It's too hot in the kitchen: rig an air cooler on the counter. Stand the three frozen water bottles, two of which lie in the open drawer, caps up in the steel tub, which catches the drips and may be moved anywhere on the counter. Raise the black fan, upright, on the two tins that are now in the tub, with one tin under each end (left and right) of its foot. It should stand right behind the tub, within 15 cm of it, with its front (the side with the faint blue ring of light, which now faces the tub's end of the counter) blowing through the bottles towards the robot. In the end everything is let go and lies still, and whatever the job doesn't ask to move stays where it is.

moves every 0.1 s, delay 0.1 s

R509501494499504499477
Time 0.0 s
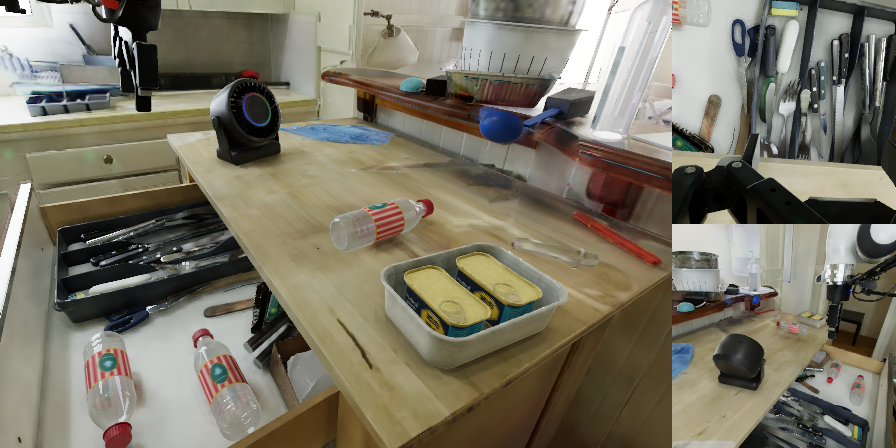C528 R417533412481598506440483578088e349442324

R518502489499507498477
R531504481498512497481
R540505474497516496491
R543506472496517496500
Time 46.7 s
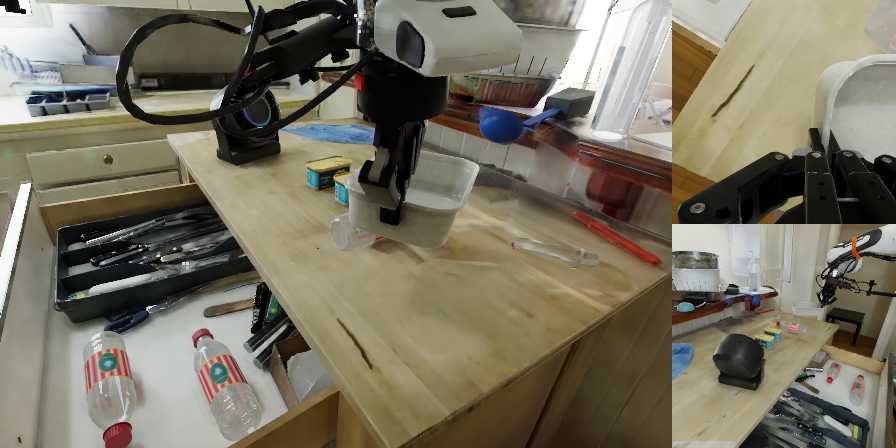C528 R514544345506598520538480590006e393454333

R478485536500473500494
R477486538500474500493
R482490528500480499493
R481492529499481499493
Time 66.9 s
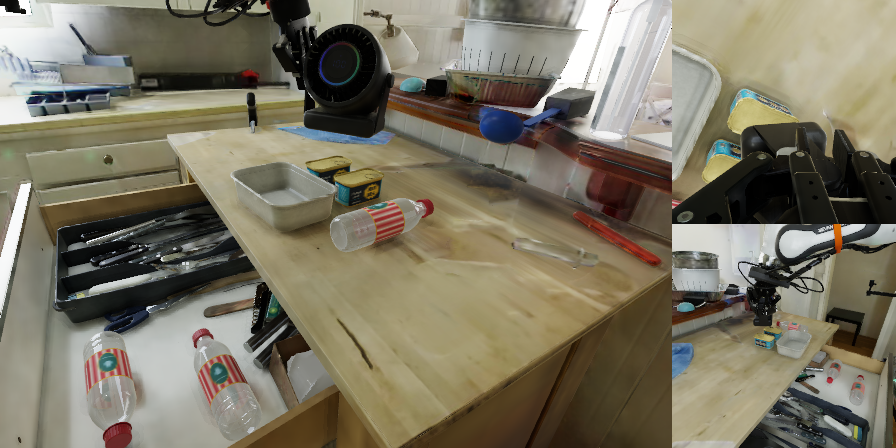C528 R485528453520597516542476587024e385458360

R517515503501527498490
R516516503501527498490
R513519504501524498490
R511520504501520498490
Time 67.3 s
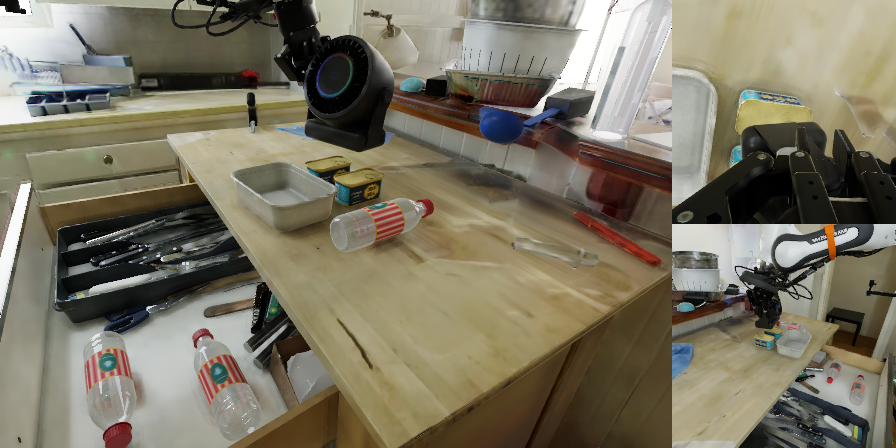C528 R489532452523597511564476573024e386460363

R509519505501516498490
R507514504501511498490
R506511504500507498490
R505509503500504498490
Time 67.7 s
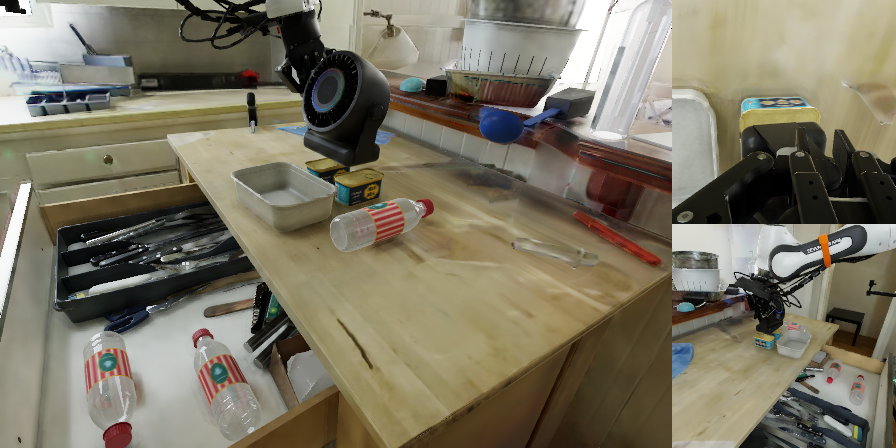C528 R491538453524597508575476561024e387462366

R504509503500502497490
R503510503
R502512503
R501511502
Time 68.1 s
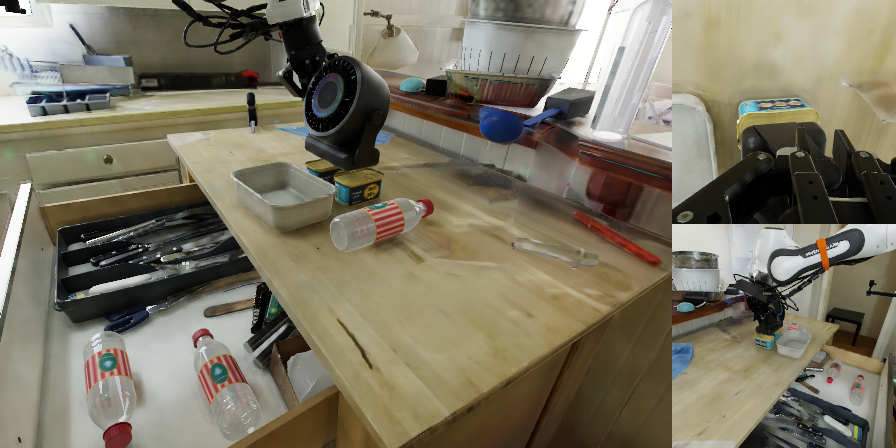C528 R492540453525596508577475559024e388463366

R500509501
R500506500
R500504499
R499503499
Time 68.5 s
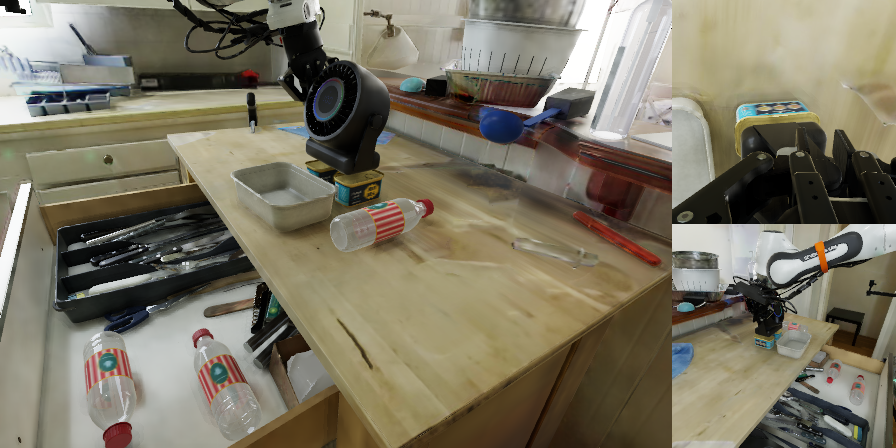C528 R492541454526596508577475559024e388463367

R499503499
R498502499
R498501499
R499499498
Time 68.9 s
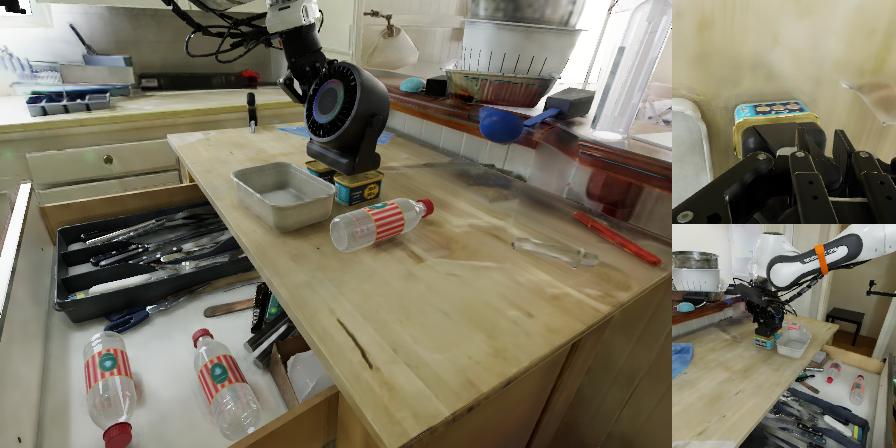C528 R492542454527596507576474559024e387463367

R499498498
R499498498
R499498499
R498498499
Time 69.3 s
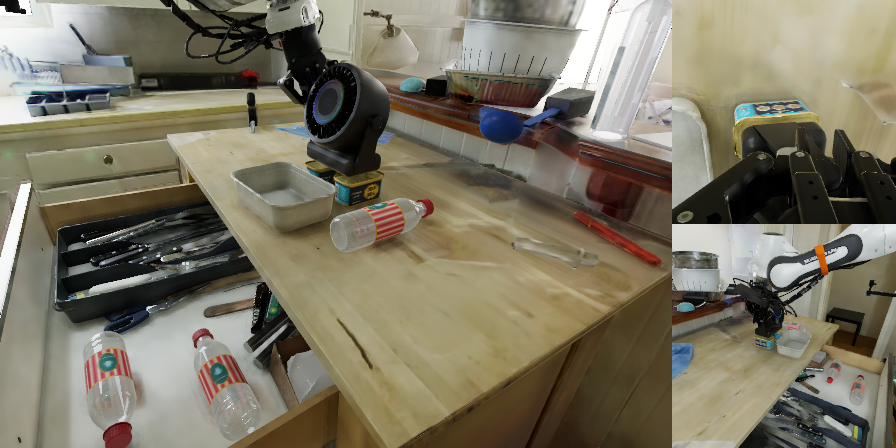C528 R492543454527596507576474559024e387463367

R498499499
hold
hold
hold
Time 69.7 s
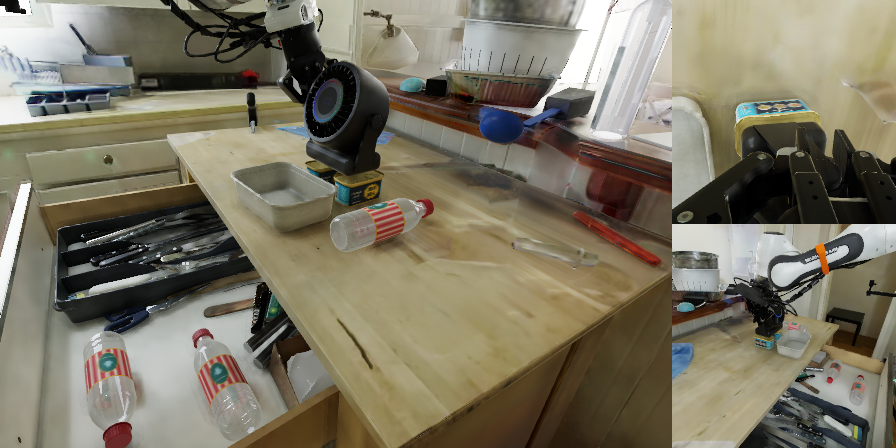C528 R492542453527596507576474559024e387463367

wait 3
R500503501
R500506501
R500508501
R501510501
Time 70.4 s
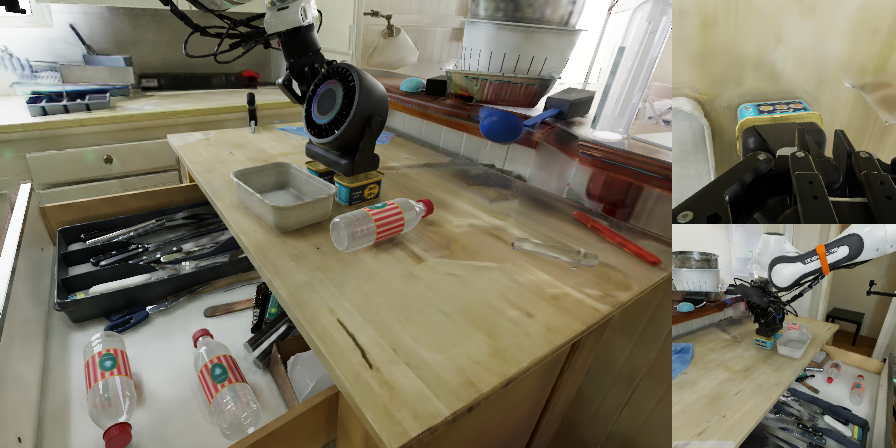C528 R491543453527596507576474559024e387463367

R501508502
R502506502
R502503502
R502502503
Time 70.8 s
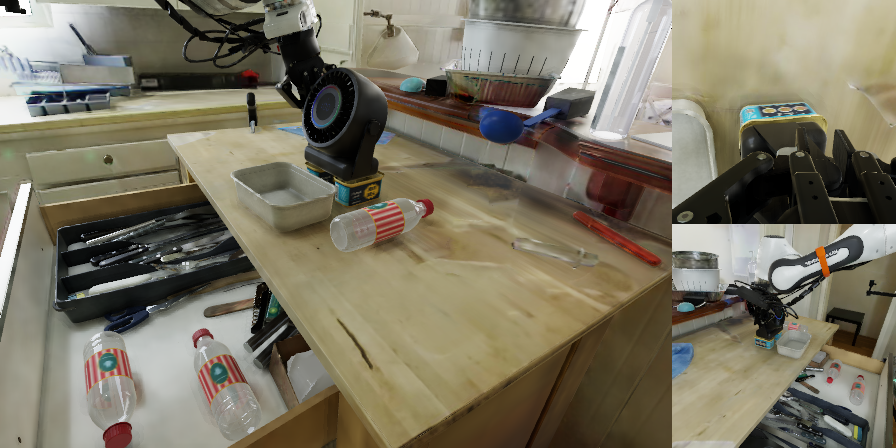C528 R491545453527596507576474559024e387463367

R502502503
R502502502
R502502502
R502502502
R502502502
R502502502
R502502502
R502502502
R502502501
R502502501
R502502501
R501501501
hold
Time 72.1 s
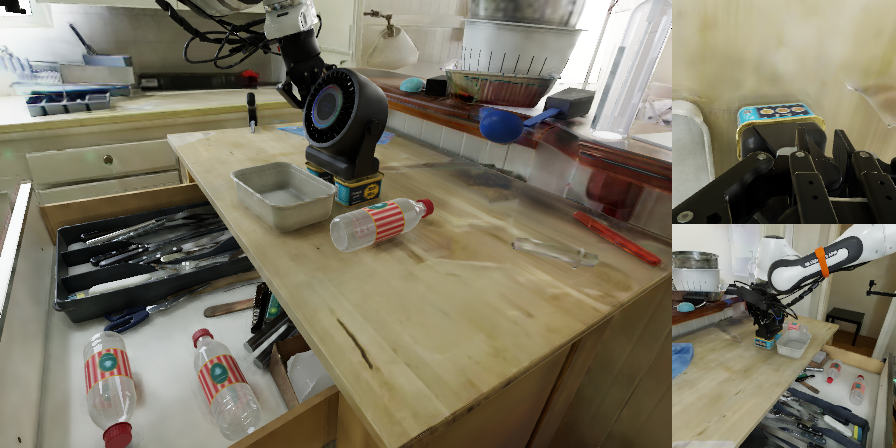C528 R491545453527596507576474560024e387463367

hold
hold
hold
hold
R500501499500500501516
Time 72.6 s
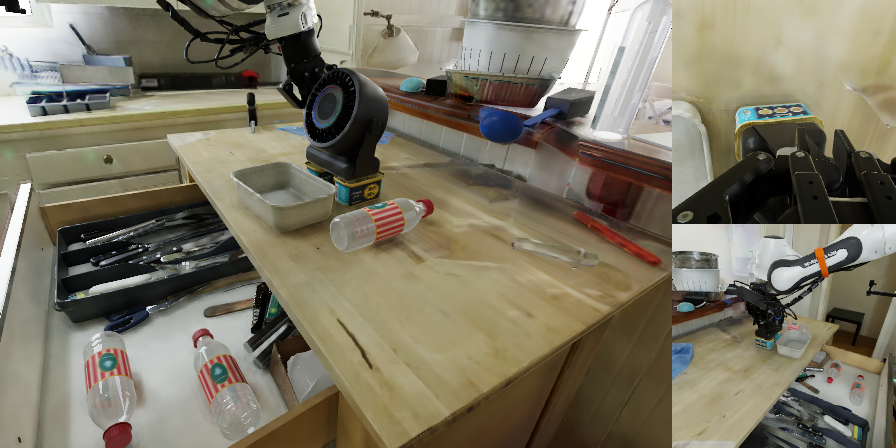C528 R492545454528596508576473559024e387463368

R500501499500500501516
R500501499500500501516
R499501499500500501508
R490500508
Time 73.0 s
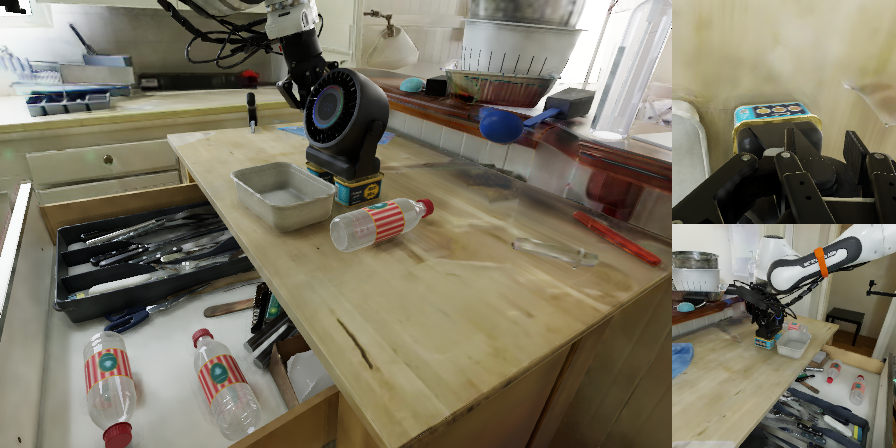C528 R492544454528596508576473559040e387463368

R483498517
R473491527500495503500
R467486532500490504500
R471486526499490505500
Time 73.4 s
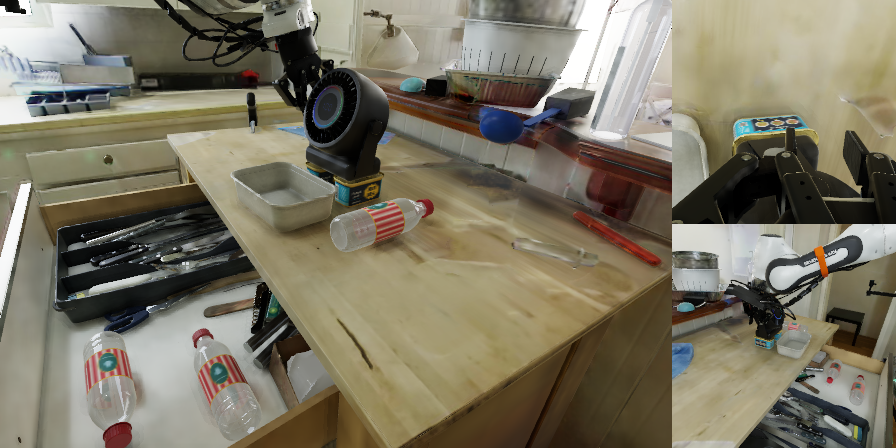C528 R489543458527596509575473561039e387463368

R474483517499484507500
R476481510500479509500
R479478502500475511538
R480474495500473511538
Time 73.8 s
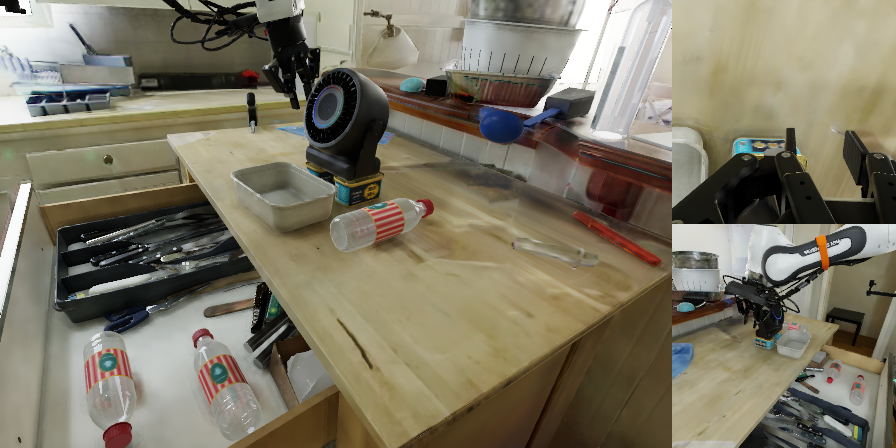C528 R482538465521597512566477571041e387463369

R484471485500472511535
R485468477500471511525
R489465464500470510516
R493462454500470509507
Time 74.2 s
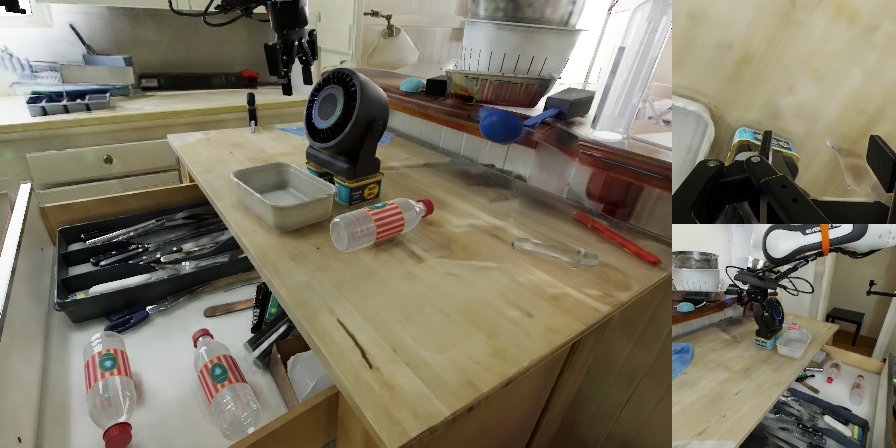C528 R480531460509599515547483586074e389463365

R496465451500474507500
R498470452501478506500
R497475456501481505500
R494483469501485505500
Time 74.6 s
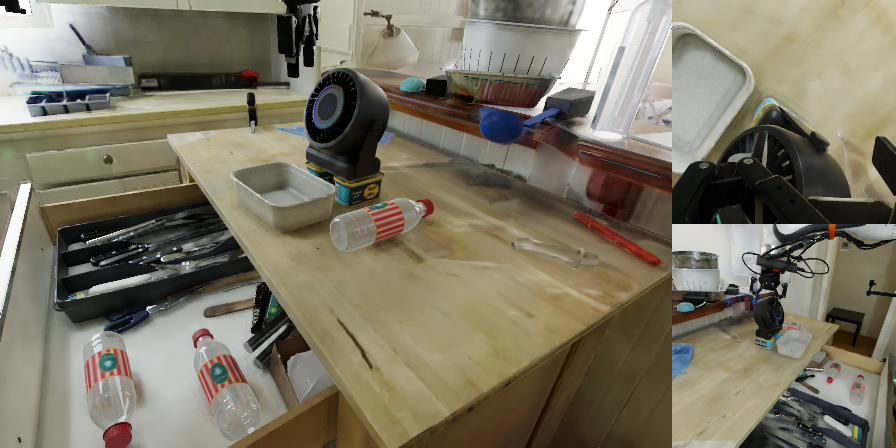C528 R483521446500599515527486595078e390460360

R496486469501486504500
R498487467501487504500
R501486462500486504500
R499487468501489504500
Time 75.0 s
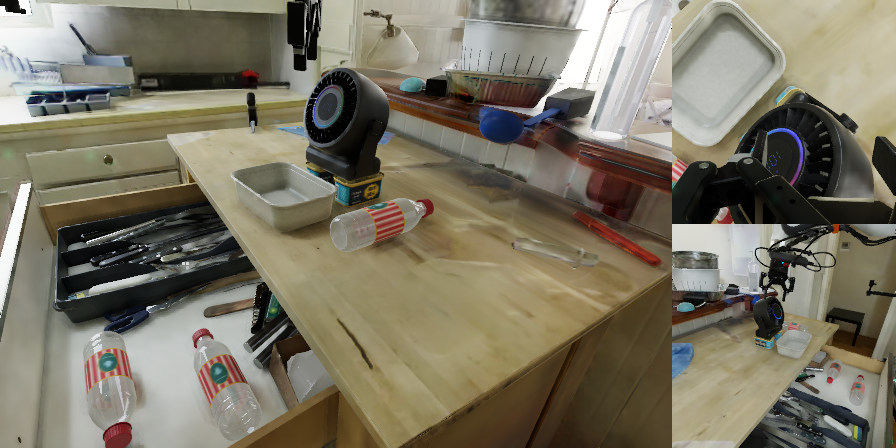C528 R486518435497599514515487598078e391459356

R502489467501488503500
R504491465501487503500
R506492461500486503500
R504493468500489503500
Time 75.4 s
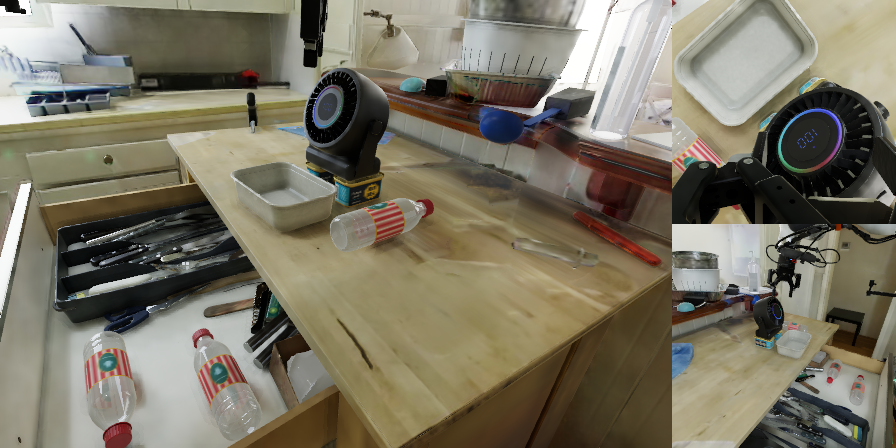C528 R490515424495599513505488599078e392458353

R507497467500488502500
R510501467500487502500
R514504463499485502500
R512504470499488502500
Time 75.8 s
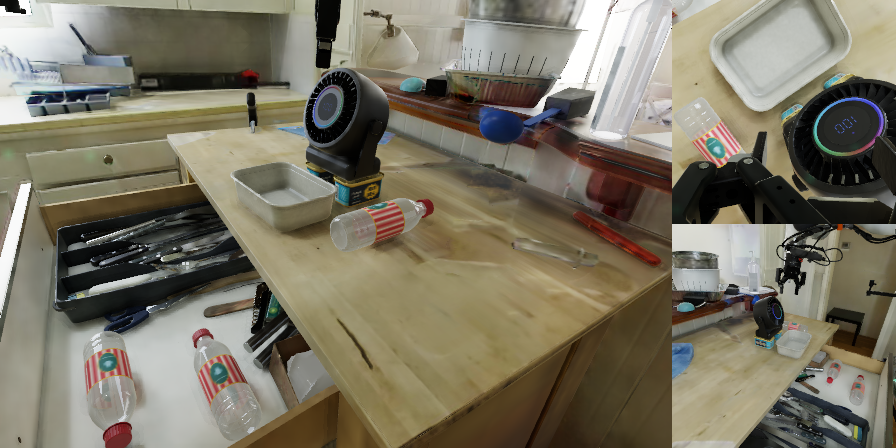C528 R494515413493599511495488599078e394459350

R515510472498487502500
R518515473497485501500
R522519471496483501500
R518517475496486500500
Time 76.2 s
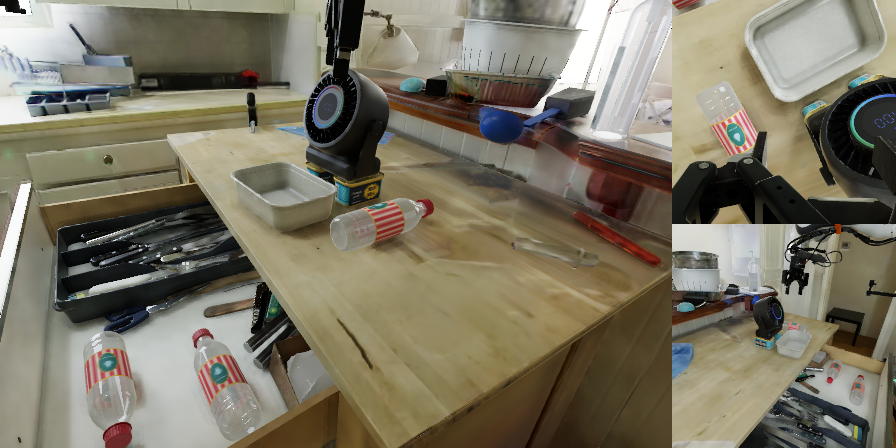C528 R499517404491599510483489598078e397460349

R520521477495486500500
R521525479495485499500
R524529479494484499500
R520524483495486499500
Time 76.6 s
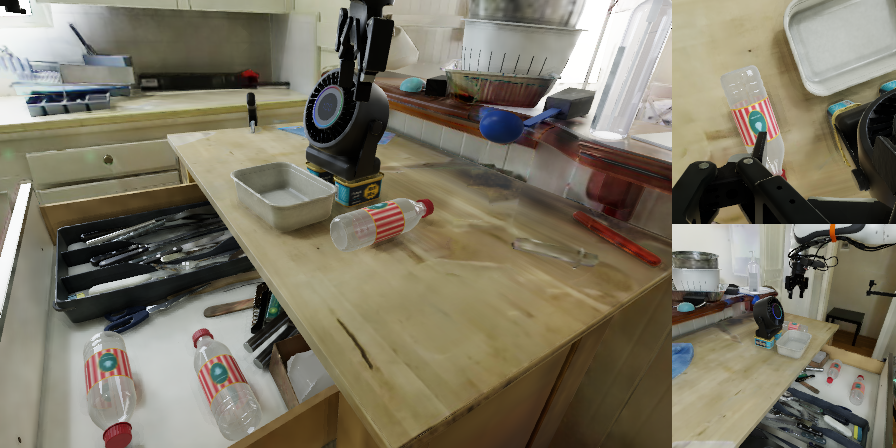C528 R505524397490599505471492595078e402464349

R522528487495486498500
R524531490495486497500
R527536491494484497500
R522530493495487497500
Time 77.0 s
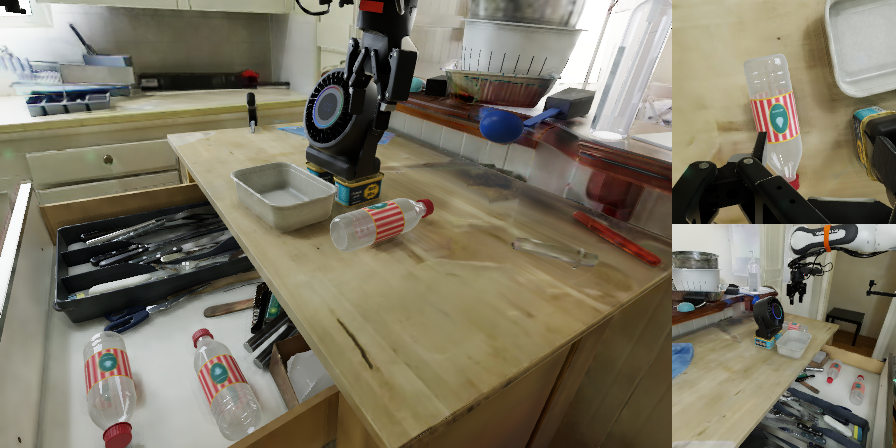C528 R511533392490600500459496591078e407469349

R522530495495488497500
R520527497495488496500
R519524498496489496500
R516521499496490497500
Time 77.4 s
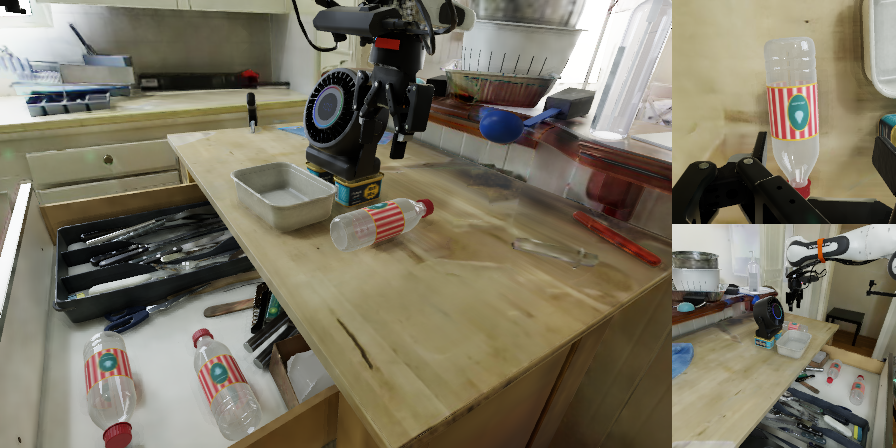C528 R517543391492600495450500587078e411474351

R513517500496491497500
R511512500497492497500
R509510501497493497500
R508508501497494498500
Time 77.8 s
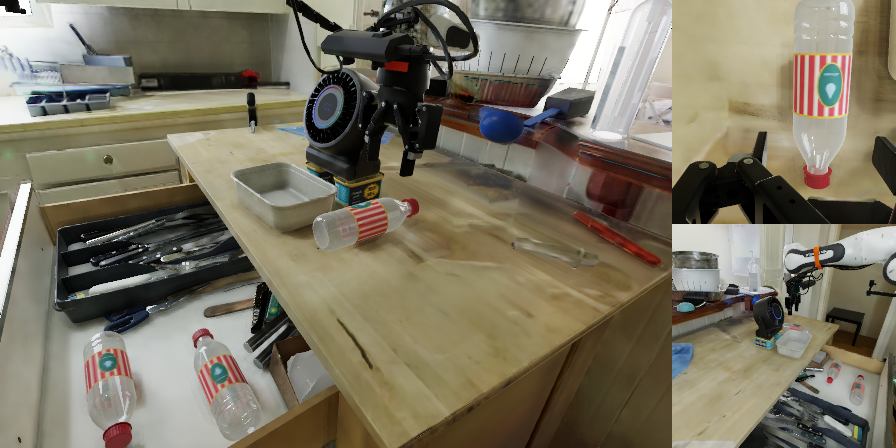C528 R520549390494600493445502584078e413477352

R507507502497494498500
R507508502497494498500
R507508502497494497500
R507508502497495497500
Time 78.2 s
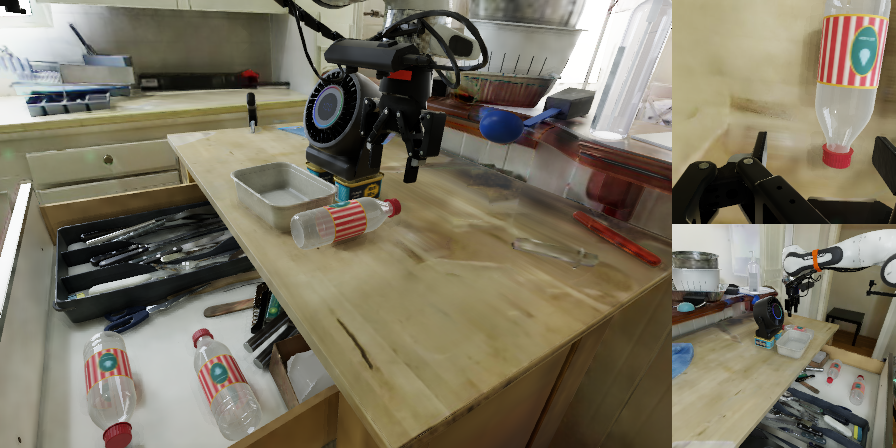C528 R521552390494600492443503582078e414478352

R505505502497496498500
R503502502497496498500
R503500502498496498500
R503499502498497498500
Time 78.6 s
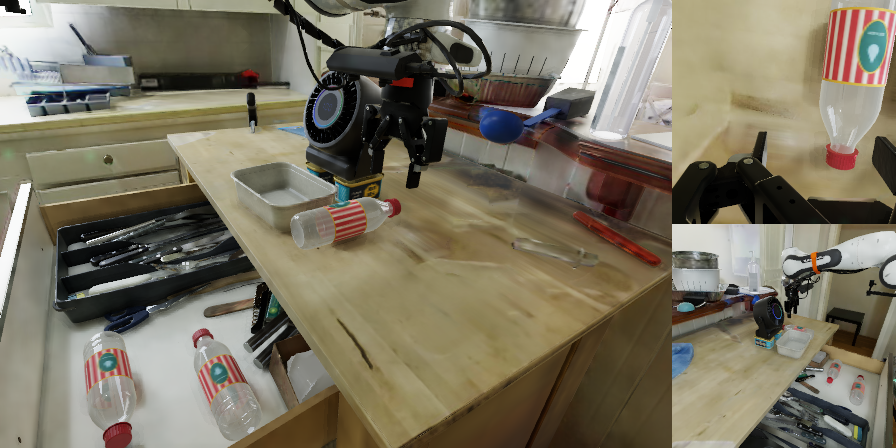C528 R522553390495600491442504581078e414479353

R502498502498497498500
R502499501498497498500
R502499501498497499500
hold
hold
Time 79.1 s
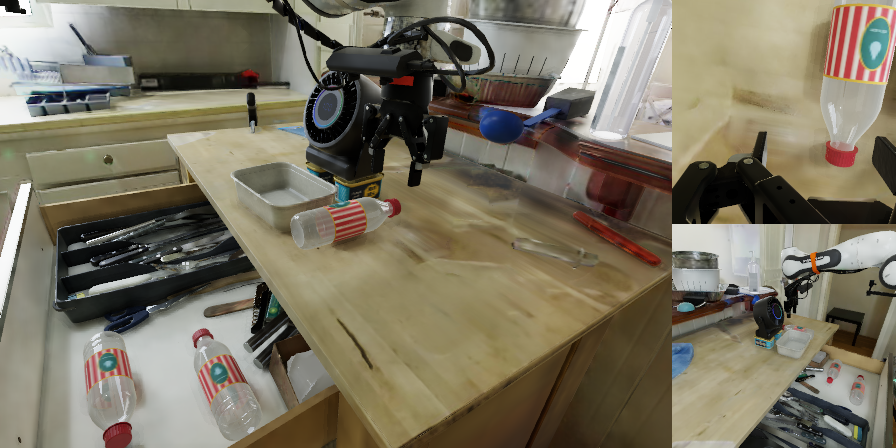C528 R523553391497599490440506580078e414479353

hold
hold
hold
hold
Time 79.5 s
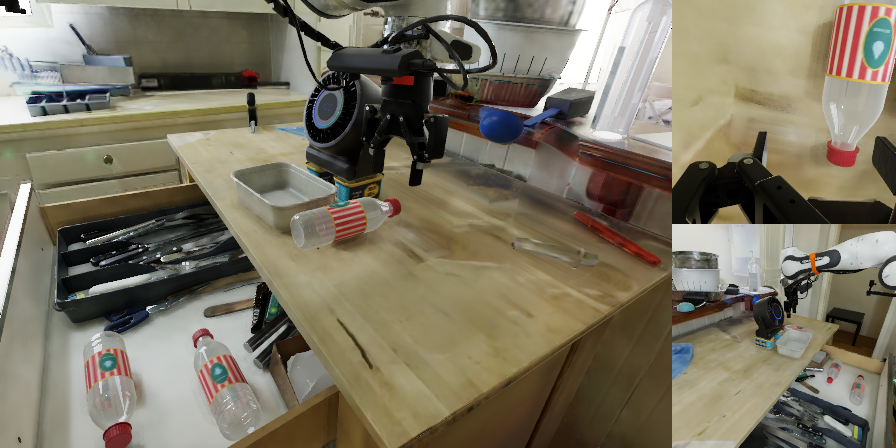C528 R523553390497599489439507579078e414480354

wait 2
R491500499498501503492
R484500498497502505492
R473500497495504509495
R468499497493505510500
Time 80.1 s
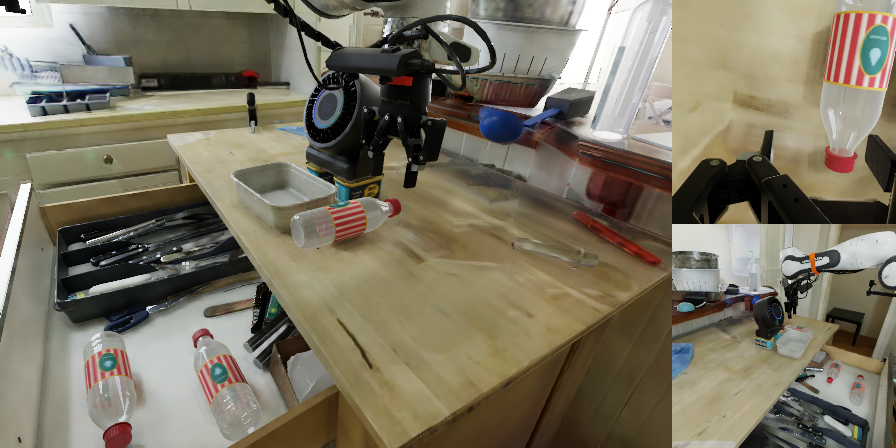C528 R521553390494599488439506579069e414480354

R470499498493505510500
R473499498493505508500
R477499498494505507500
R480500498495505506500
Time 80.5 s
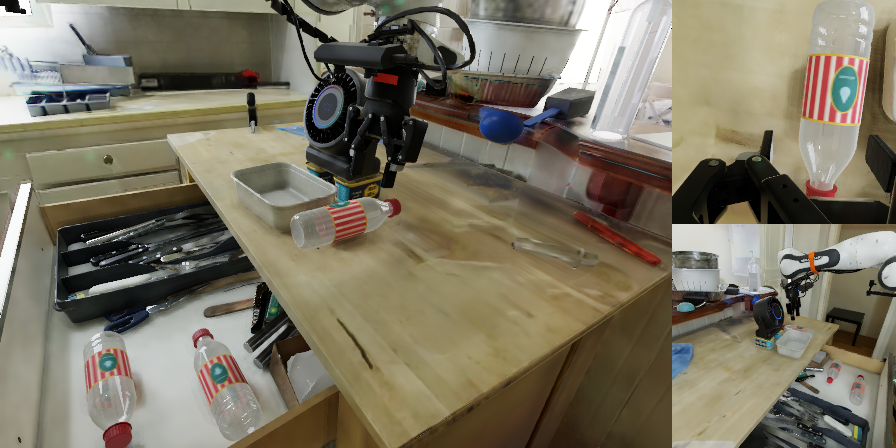C528 R512553389484597483440504580070e414480355

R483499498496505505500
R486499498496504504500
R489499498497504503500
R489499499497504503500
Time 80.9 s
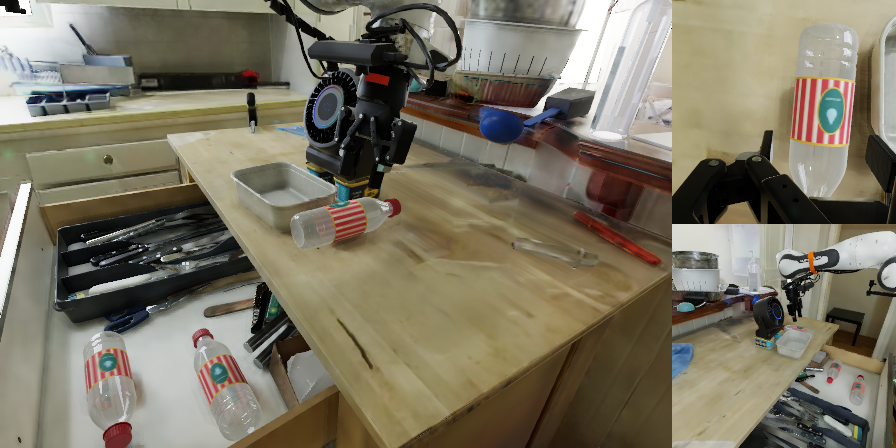C528 R508553389479596480442504581070e414480356

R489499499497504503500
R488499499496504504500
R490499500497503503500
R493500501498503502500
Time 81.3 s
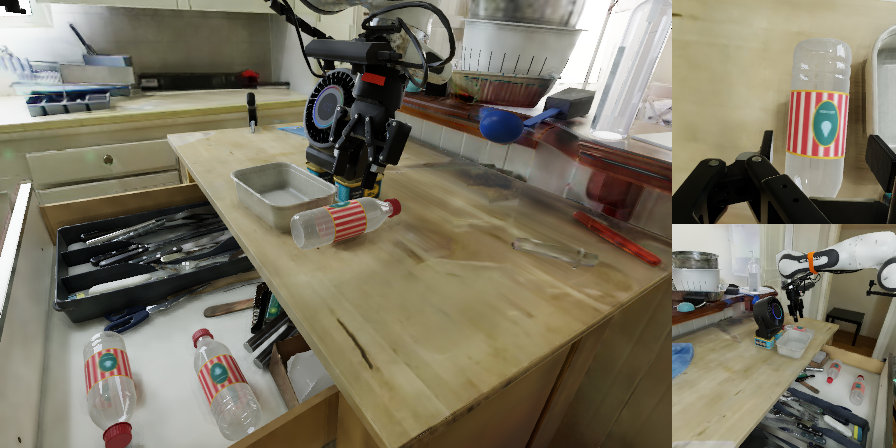C528 R505553388475594478443504582070e414481356

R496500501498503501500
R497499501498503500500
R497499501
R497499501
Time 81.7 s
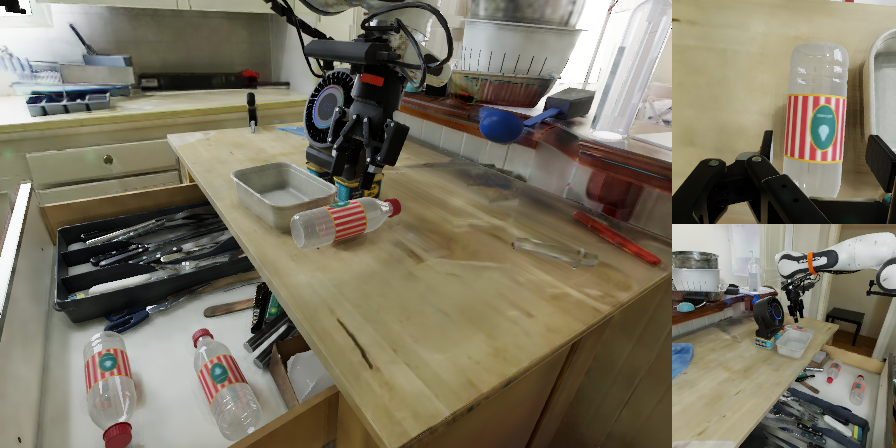C528 R505554388474594478443504582070e414481357

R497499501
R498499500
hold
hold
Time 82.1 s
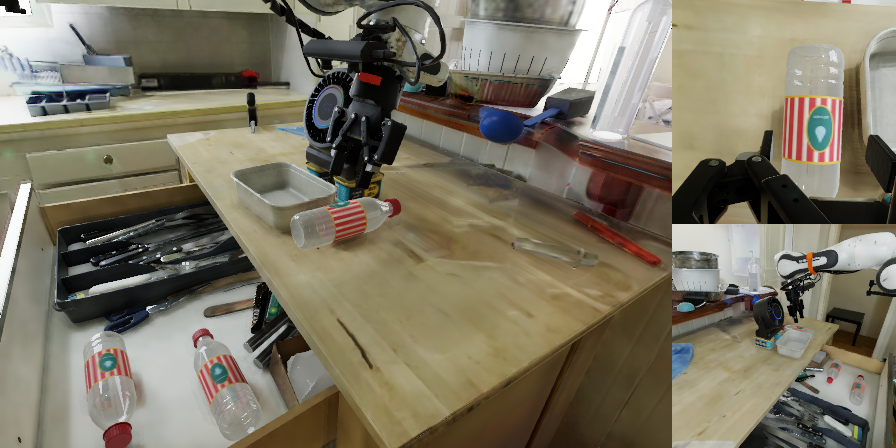C528 R504553388474594477445505583070e414481357

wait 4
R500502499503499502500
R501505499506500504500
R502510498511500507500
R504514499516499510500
